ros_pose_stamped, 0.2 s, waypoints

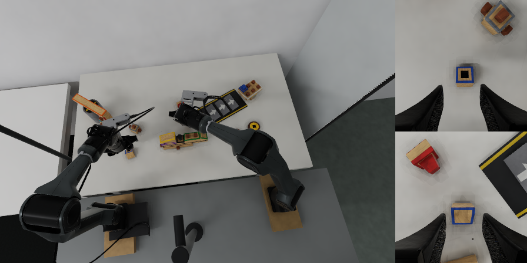R 354 11 50, 23 -8 -97, -23 -97 2, 49. L 239 279 83, 12 6 -99, 28 -96 -2, 49. Camera -46 -5 908, 37 -2 -93, -9 -100 -2
right_pose: {position: {x: 0.3543, y: 0.0114, z: 0.0496}, orientation: {x: 0.986, y: -0.113, z: 0.121, w: 0.025}}
right_gripper: {position: 0.0485}
left_pose: {position: {x: 0.2391, y: 0.2795, z: 0.0832}, orientation: {x: -0.988, y: -0.139, z: -0.064, w: 0.021}}
left_gripper: {position: 0.0488}

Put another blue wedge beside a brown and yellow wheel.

right_pose: {position: {x: 0.3516, y: 0.0122, z: 0.0659}, orientation: {x: 0.985, y: -0.114, z: 0.126, w: 0.018}}
right_gripper: {position: 0.0489}
left_pose: {position: {x: 0.2357, y: 0.2738, z: 0.0753}, orientation: {x: -0.987, y: -0.148, z: -0.054, w: 0.010}}
left_gripper: {position: 0.0486}
